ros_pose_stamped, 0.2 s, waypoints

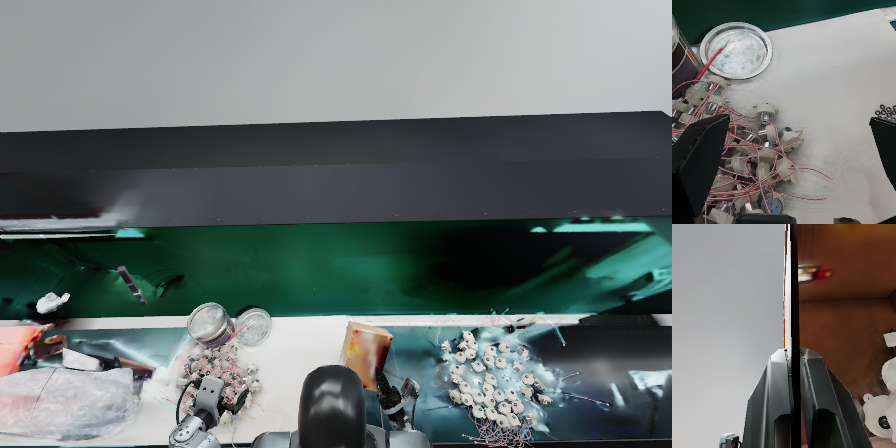R 199 -106 153, 77 41 49, 50 10 -86, 4. L 153 287 196, 76 -27 -59, -31 -95 3, 82. Camera -42 -5 1072, 66 1 -75, 0 -100 -2
right_pose: {position: {x: 0.1994, y: -0.1062, z: 0.1528}, orientation: {x: -0.451, y: 0.225, z: -0.497, w: 0.707}}
right_gripper: {position: 0.0040}
left_pose: {position: {x: 0.1529, y: 0.2867, z: 0.1964}, orientation: {x: 0.882, y: -0.135, z: 0.444, w: 0.084}}
left_gripper: {position: 0.0818}

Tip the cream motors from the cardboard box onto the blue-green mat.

right_pose: {position: {x: 0.1879, y: -0.0965, z: 0.1579}, orientation: {x: -0.432, y: 0.227, z: -0.472, w: 0.734}}
right_gripper: {position: 0.0000}
